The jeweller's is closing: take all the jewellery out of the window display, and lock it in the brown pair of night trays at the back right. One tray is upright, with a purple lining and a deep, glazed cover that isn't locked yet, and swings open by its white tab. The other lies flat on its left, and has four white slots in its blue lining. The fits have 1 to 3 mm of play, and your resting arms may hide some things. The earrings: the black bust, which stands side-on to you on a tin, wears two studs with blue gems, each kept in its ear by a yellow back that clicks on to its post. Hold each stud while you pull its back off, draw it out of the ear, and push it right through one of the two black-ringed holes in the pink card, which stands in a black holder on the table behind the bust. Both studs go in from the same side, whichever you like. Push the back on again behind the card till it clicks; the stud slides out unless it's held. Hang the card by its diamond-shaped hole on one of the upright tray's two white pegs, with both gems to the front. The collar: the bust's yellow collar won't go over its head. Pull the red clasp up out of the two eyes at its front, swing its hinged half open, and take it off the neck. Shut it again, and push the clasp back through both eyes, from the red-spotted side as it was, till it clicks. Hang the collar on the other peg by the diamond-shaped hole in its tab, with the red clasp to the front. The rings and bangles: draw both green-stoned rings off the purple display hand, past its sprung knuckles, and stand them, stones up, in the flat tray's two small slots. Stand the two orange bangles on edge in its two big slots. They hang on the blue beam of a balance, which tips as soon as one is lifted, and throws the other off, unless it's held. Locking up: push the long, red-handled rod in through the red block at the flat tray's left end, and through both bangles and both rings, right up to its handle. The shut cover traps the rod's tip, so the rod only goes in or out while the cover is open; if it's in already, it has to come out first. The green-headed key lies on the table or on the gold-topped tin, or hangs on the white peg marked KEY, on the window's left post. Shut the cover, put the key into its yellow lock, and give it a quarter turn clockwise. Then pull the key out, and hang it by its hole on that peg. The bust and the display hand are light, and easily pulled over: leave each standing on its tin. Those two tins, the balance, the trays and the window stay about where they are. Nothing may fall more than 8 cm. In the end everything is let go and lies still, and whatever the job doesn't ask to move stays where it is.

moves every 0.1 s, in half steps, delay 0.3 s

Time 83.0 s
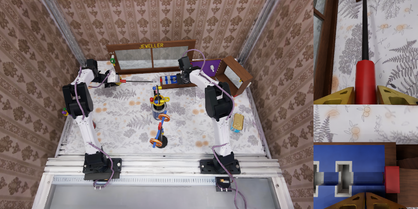C560 R534724427497586551600499509000 L436715422576559528500543410020

R525564437468502489500 L477482494495490503490
R519550448473502491500 L488506486486476503490
R512536461481502494500 L503522479479462503490
R508522471487502495500 L510524475481456503490
R503508483495500498500 L511504490493454504490
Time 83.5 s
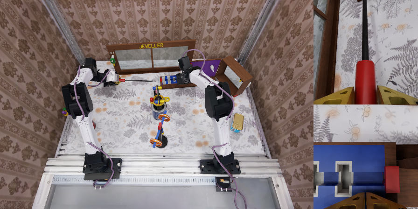C560 R534724427497586551600499509000 L435715422575560528501541409020

R502492486497500499500 L513486505504452503490
R499476489502500499500 L510488506504448505490
R499456480 L503498501504444503490
R501436470 L497506499501440502490
R502430468 L491510495503438501490
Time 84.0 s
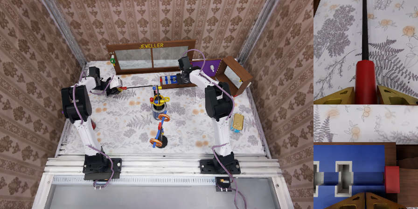C560 R534724427497586551600499509000 L437723413568565532522524405020

R500424469 L487508495503438501490
R497430477 L479508493503436501490
R495442480 L473506491504432498490
R495450485 L469506486503432496490
R496452487 L468504485505432496490
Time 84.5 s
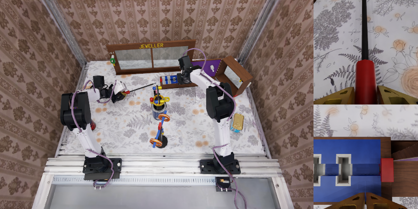C560 R535720424498586550600497509000 L442727405562563546549514414020

R497450488 L466500481505432493490
R495450489 L466496481506434490490
R495450489 L466490490508444494490
R495450489 L467486496510450493490
R495450489 L469482495510456493490
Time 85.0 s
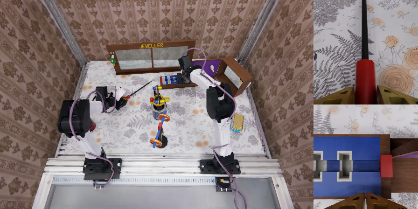C560 R535720424498587549600497509000 L442731396551562560573506432020

R495450489 L471480492512460492490
R495450489 L475478494513466494490
R495450489 L478476495515468495490
R495450489 L480474501514474497490
R496454491 L482472500516474497490
